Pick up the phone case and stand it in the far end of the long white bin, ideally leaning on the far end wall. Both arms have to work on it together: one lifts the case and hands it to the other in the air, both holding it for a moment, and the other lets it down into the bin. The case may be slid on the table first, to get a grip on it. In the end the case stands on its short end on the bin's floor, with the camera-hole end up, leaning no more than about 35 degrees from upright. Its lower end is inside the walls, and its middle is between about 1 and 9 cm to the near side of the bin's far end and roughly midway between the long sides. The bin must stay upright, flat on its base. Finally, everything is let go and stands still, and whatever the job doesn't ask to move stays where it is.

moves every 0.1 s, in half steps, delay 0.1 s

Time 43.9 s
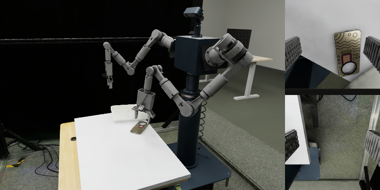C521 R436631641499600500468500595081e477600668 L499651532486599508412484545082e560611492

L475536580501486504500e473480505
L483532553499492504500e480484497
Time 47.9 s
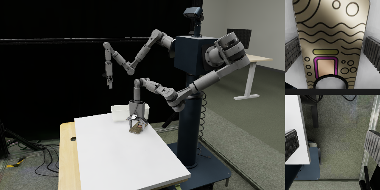C521 R436631641499600500468500595081e477600668 L493676549500600501410499543082e538591491

Le489486496
L498500495498500499495
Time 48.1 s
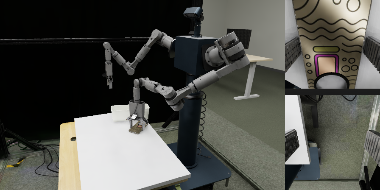C521 R436631641499600500468500595081e477600668 L493676549500600501410500543082e537590491

L501500498500500500495
L500500500500500500491
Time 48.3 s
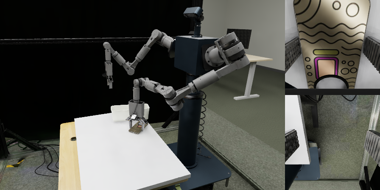C521 R436631641499600500468500595081e477600668 L492676549500600500410500543077e537590491

L500500500500500500491
L500500500500500500495
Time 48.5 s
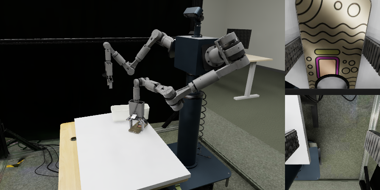C521 R436631641499600500468500595081e477600668 L493676549500600500410500543077e537590491

L500502500501500498495
L500500500500500500495
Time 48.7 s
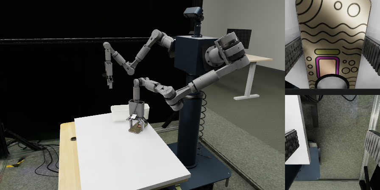C521 R436631641499600500468500595081e477600668 L493676549500600501410500543077e537590491

L500500500500500500506
hold
